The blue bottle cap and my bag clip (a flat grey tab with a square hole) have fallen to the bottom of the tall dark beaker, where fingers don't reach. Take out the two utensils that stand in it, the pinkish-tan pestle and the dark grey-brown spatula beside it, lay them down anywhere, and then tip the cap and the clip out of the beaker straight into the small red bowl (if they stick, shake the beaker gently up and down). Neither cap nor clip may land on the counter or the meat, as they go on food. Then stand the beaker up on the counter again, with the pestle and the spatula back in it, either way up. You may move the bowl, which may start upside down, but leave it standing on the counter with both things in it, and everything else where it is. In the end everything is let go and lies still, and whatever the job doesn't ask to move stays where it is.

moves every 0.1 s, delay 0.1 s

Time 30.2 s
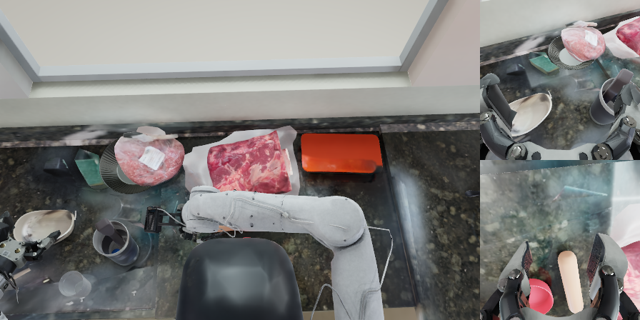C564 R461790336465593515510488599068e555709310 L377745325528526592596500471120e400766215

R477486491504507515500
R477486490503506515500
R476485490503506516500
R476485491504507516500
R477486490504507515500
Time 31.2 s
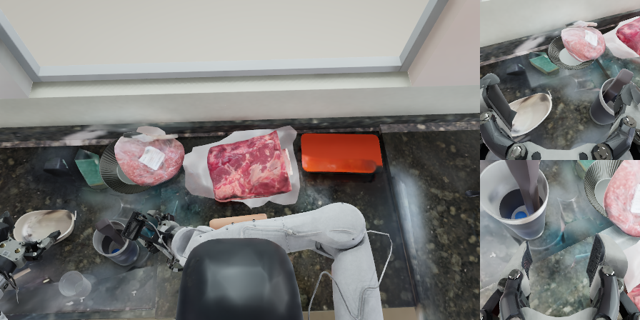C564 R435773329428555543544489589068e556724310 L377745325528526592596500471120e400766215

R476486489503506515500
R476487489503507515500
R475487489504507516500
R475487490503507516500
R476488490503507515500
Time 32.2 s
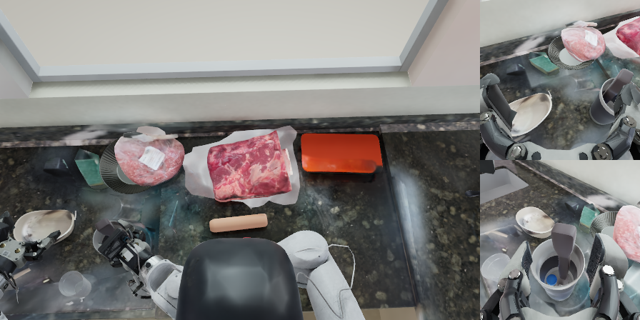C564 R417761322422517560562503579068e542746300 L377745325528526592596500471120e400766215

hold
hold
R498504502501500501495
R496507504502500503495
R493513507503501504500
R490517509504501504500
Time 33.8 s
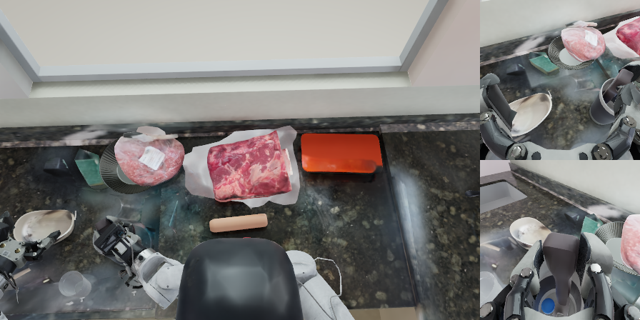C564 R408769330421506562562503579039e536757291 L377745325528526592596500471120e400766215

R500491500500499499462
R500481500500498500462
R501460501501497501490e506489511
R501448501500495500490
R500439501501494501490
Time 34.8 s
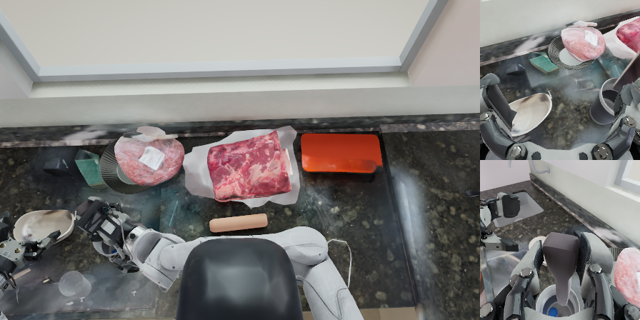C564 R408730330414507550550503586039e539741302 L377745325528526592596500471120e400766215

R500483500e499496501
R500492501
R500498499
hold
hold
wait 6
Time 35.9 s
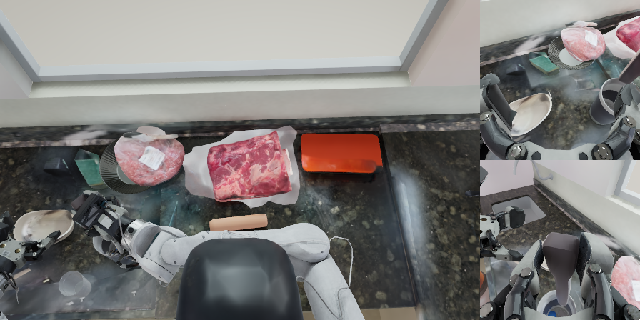C564 R408725330413507549549503587039e539738303 L377745325528526592596500471120e400766215

R504501498498500497490 L501503498
R508502495496500493490 L502505497500501499500
R515501492493501489490 L502507496501502499500
R519501489491500486490 L501507496501503499500
R520503490491500486490 L502511495501503499500e500496490
R520506493492502487490 L503513493501504499500e500496488
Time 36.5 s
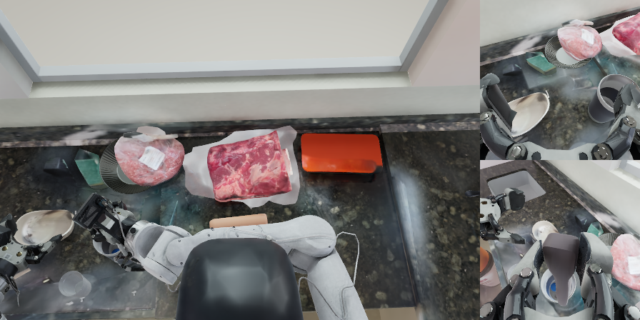C564 R416728325417531546550504587039e541731306 L378748324532523592594500467120e401766213

R517514496492503489490 L504516492500505499500
R514519498491504491490 L503514492501504499500
R514525500491505492490 L503514493501504498500
R514526501491505492490 L503515493501504498500e487478474
R514528501491505492490e499507498 L503515493501504499500e473457460
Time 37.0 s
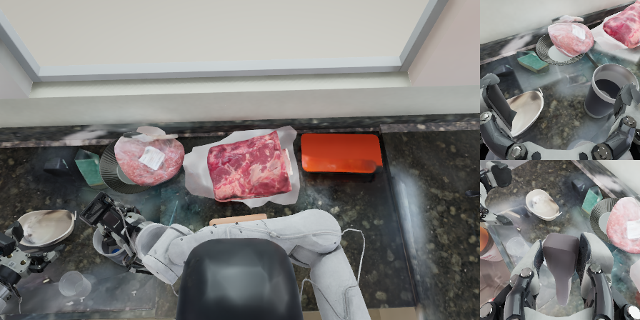C564 R424738323427552545556508582039e542726307 L380753320539518590592500460120e400762208

R513527502491505492490e498508498 L505521489499506500500
R513528500490505492490 L505522489498506499500
R513527500491506492490 L504521490498505499500
R513528500491505492490 L504519490499504499500
R512528500491505492490 L504518490500504499500e485472494
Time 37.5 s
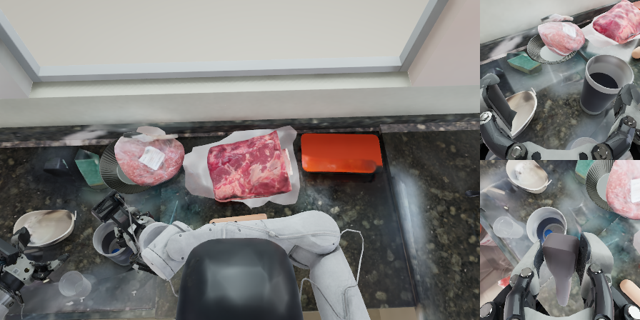C564 R430750324439567542564511576039e542727307 L382760317547517587588500453120e390745196

R513528501491506492490e497506498 L504516491500504499500e486475497
R513528500491505492490e497506498 L504517491499504499500
R513528499490505493490 L504516492500503499500
R513529499490505492490 L505513493e497493499
R513529499490505492490 L506512494501501499500e497491498
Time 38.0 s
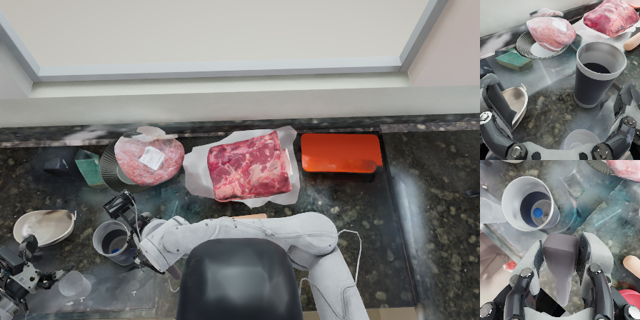C564 R437763324453581535573513568039e541729307 L384767313552515584585500447120e386738194

R513528500491506492490 L506513493
R514528500491506492490 L507513494500500499500
R514528499490505492490 L507510495501498499500
R514529499490505492490e497494500 L509508495502497499500e498486494
R513529499491505492490e496493501 L510508495502497499500e494480494
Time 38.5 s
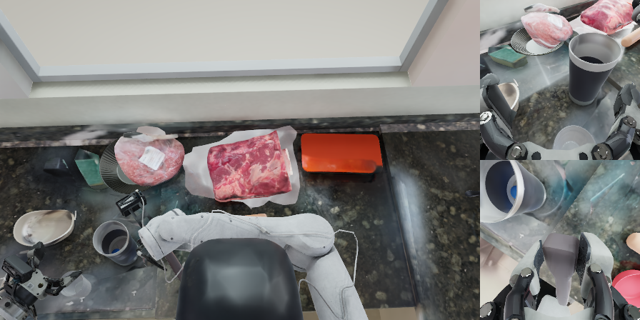C564 R444778323469593522581513558039e539729306 L387772310550510586586500450120e387737192

R514527502492506491490 L513512493499497500500
R514527501491506491490 L512510495500495500500
R514527500491505492490 L513507495501494499500
R514528499491505492490 L513507495500494499500e507493489
R514528498490505492490e491495498 L514506496500492499500e508493488
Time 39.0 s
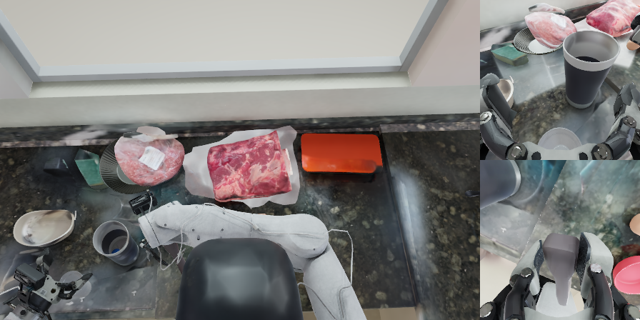C564 R451789324484598512587508549039e536728305 L392776308543510590590500457120e390734188

R513528498490505492490e489493498 L515505496500492499500
R515527504493506491490 L516505496501491499500
R515527502492506492490 L515504497501491499500
R512528499492504493490 L516504497501491499500
R509529499493503494490e485504492 L515504497501490499500
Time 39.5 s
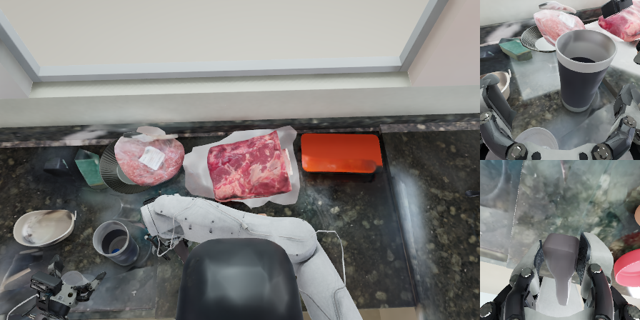C564 R458804324499600497592502540039e531729303 L400779307527508596596501473120e398734181

R504526497496502497490e489504494 L516504497500490499500
R503523501 L516504497500491499500
R501516499 L516503497501491499500
R500510497 L515504497501490499500
R500505498500500500528 L515504497501490499500
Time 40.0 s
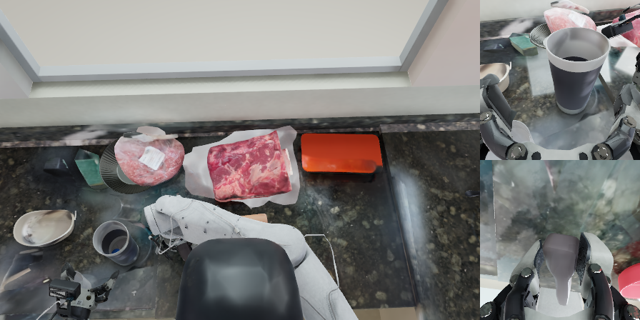C564 R459813324502600493592501538039e527731300 L407781306509507599600501491120e409737176

R500503499500500500528 L515503498501490499500
R501502499500500500524e498494501 L515503498501490499500
R501501500500500500506e498493501 L516503498501490498500
R502492502 L513502498501493498500
R500486500 L509501499501495499500
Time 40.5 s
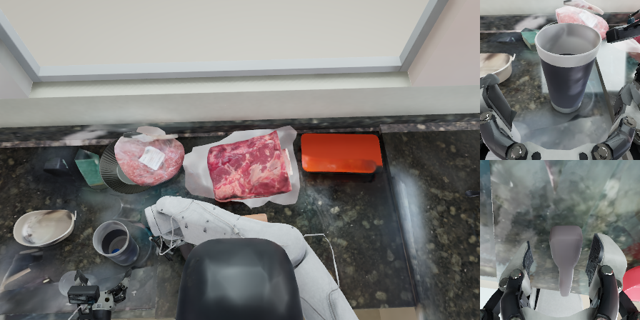C564 R459813323502600493592501538065e527730301 L413783305493506600600500507120e419740173

R500485500 L505500500501496500500e514505499
R501491501 L503499500
R501493500 L502500500
R501493499 L502500500500499500500
R500492500e498486502 L502500500
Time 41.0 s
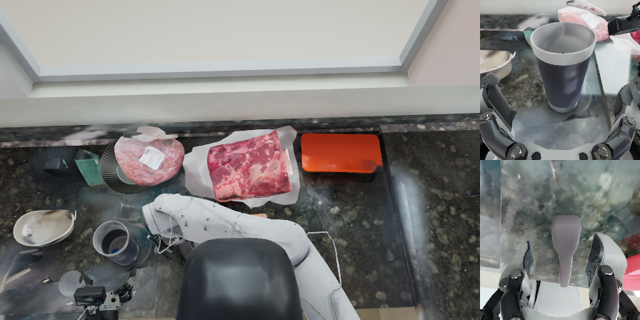C564 R459807323502600494592501539065e528726302 L415783305489505599599500511120e424741172

R500493500e498486502 L502500500500498500500
R502494503 L502500500
R501495500 L502500501
R501495499 L502500501500499499500
R501496500
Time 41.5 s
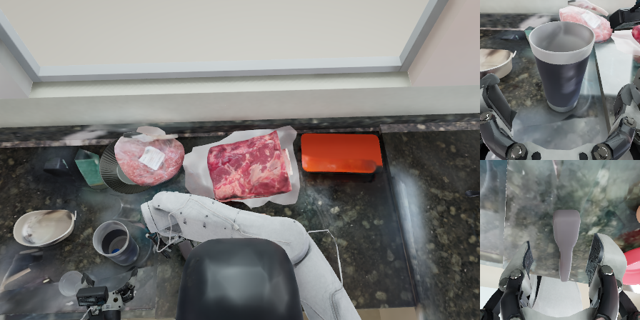C564 R459804323502600494592501539065e528722303 L416783305487506599599500513120e425742172

hold
Re498493500
Re498494500
R502500501
hold
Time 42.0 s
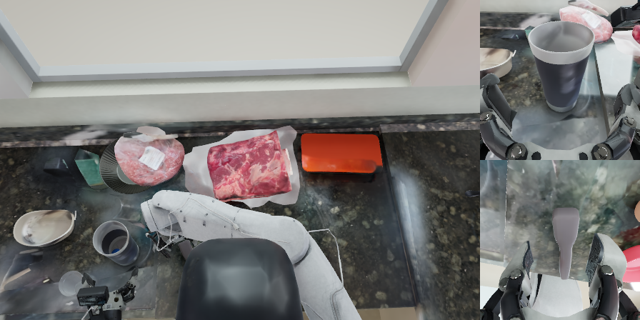C564 R459803323502600494592501539065e528721303 L416783305486506599599499514120e426742172

hold
hold
hold
hold
hold
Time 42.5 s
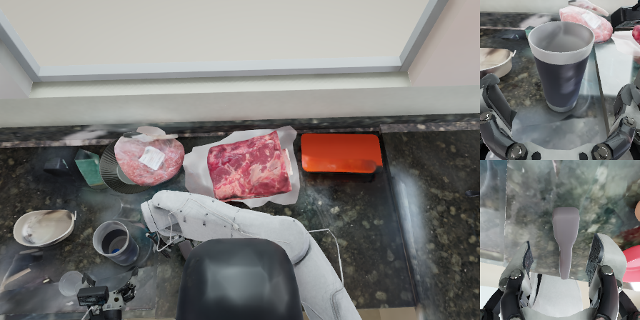C564 R459803323502600494592501539065e528720303 L416783305486506599599499514120e426742173

R503498503500499500540 L500504503501499501500
R506495506501499501540 L499507506
R508492508502498502537 L498514512501499500500
R507491508502497502518 L498518516501498500500
R510488512503496502507 L498521518501498500500
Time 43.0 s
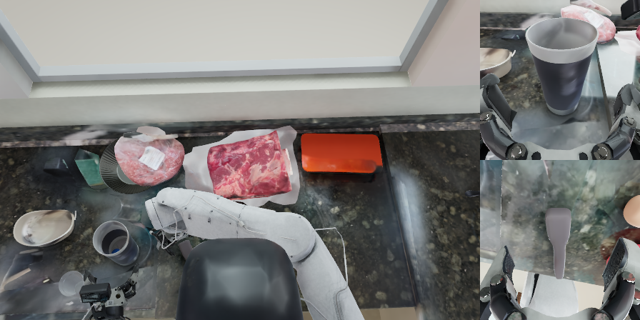C564 R462801326500600495592502540111e532718305 L416787309484504599599500516120e426747176

R514485516504495503500 L498521518502498500500
R516483518505494503500e523480508 L497520518
R516483517505494503500e522479506 L498520519501498500500
R517483517505494503500 L498517518
R517483518504495503500 L498515518501499500500
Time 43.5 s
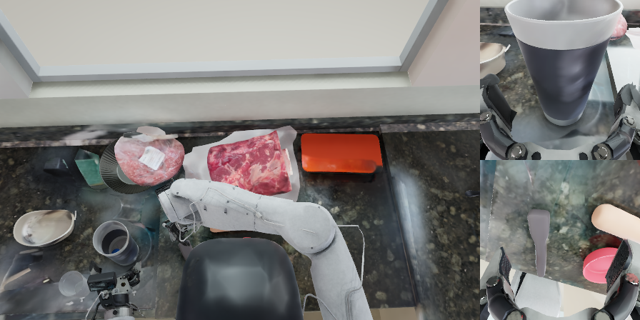C564 R470793334495600503587503550115e542711308 L414798319481502598598500519120e427759185

R516483517504495503500 L497512517
R516483517505494503500 L497509516
R516483517505494503500 L498506512
R516483517505495504500 L498505509
R515483517504495504500 L499503504500500500460
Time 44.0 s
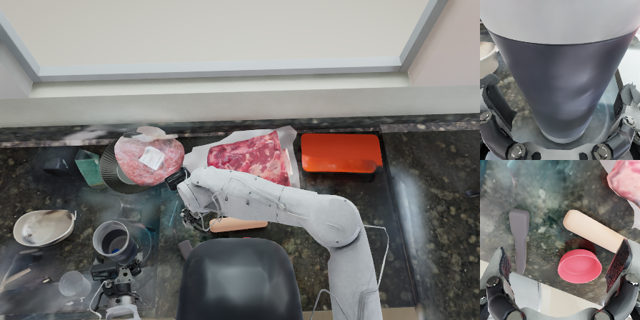C564 R477786342489599509582504557115e553706310 L413802325480501598598500520120e427764191

R516483517504494503500 L500502501500500500460
R516483517505494503500 L500501500500500500460
R516483517505495503500 L500501500500500500460
R516483517504495503500 L500493499500500500460
R515483517504495503500 L500485499500500500460
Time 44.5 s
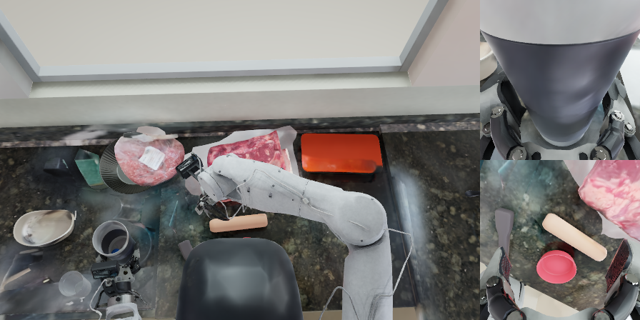C564 R485778351482597515576504565115e564701310 L413802326480501598598500520097e426765192

R514484516504495503500 L501471501501501500490
R512486514504495503500 L501462502501502501490
R510489511503497502500 L501464501501503501490
R507492507502498502500 L503469502501505500490
R504494505502498501500 L505473503501506500490
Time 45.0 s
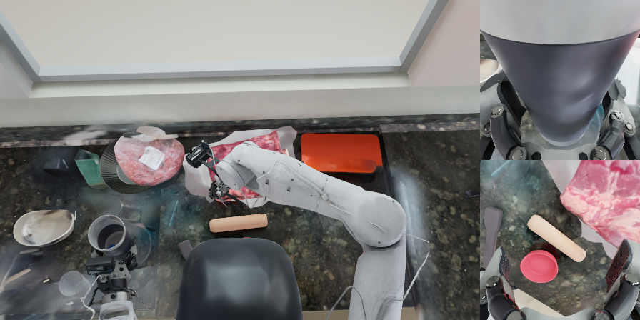C564 R491772358477595519571503571115e571699308 L414789326484502599599500516097e424762189

R504495504 L505475504501506501490
R503496503501498501500 L504480503501505501490
R502497503 L503483502501504500490
R501498502 L502488502501503500490
R501497502 L502490502501503500490
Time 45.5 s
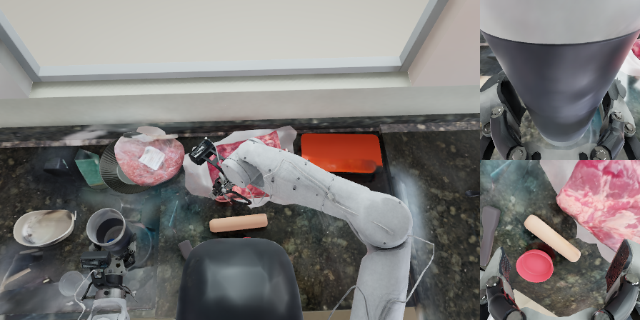C564 R493770359475595520569503572115e574698308 L416780327492502600600500508097e419759187

R502497503501499500500 L502491501
R502497503 L502490501501502501490
R502497503501499501500 L502491501501502501490
R502497503 L502492501500503500490
R502497503 L502492501
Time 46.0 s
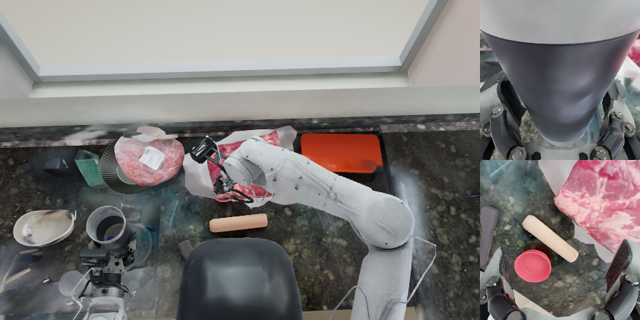C564 R494769360474594520568503573115e574698307 L417777328496502600600500504097e418758187

R501498502501499500500 L501492501
R501499501 L501494501
L500496501
L499497500
L499497500
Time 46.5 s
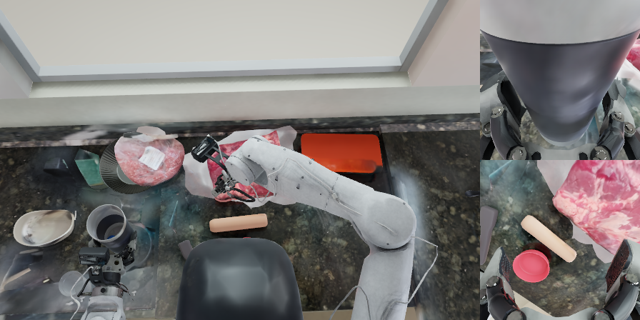C564 R494769361474594521568502574115e575698307 L418775328497502600600500503097e417758187

L500497500
L500497501
L500498500
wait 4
L505500502500502499490e498501502
L519502505500506494490e494502505
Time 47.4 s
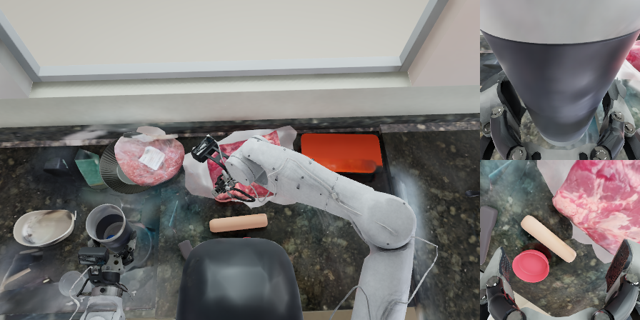C564 R494769361474594521568502574115e575698307 L418775328497501600600500503097e416758188

L539504508499511489490e490505511
L560505508497516484490e486507515
L577505506495521481490e482508520
L589504499493525479490e479508525
L597502488491529478490e477507528
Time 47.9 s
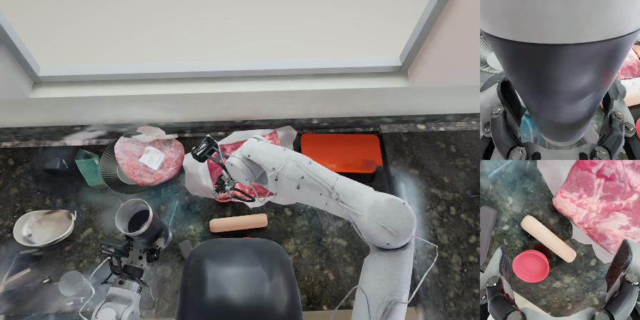C564 R494769361474594521568502574115e575698307 L444776331524503597594473478097e410760194

L600501475489531478490e476505530
L596501462487532479490e475502531
L588502449486533481490e475500532
L576503441484532484490e476497531
L562505436483530486490e477495530
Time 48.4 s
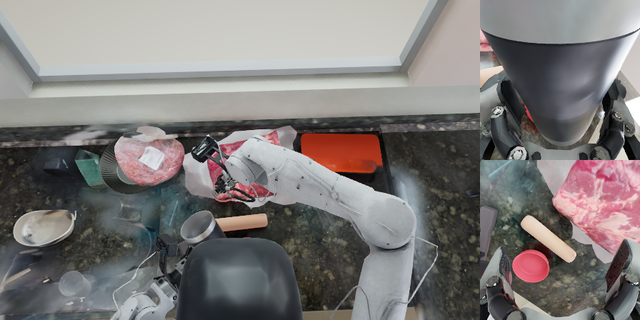C564 R494769361474594521568502574115e575698307 L490775313573503569553433447096e397762209

L547505436483527488490e479493528
L533507440484523491490e481491524
L522506447485519493490e484491521
L514505456487515495490e487492517
L508504468491511497490e491494512
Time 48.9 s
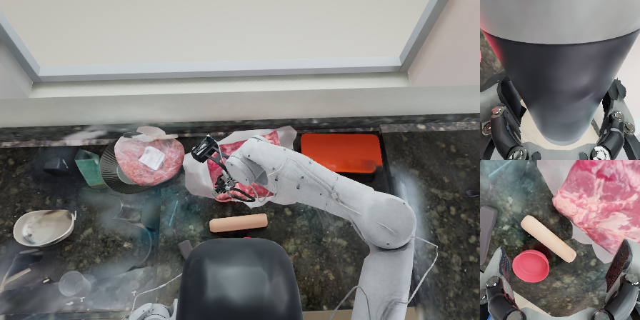C564 R494769361474594521568502574115e575698307 L509777285594501533516412456096e388758220

L504503481495507498490e495496507
L501502492498503499490e498499503
L500501497
hold
hold
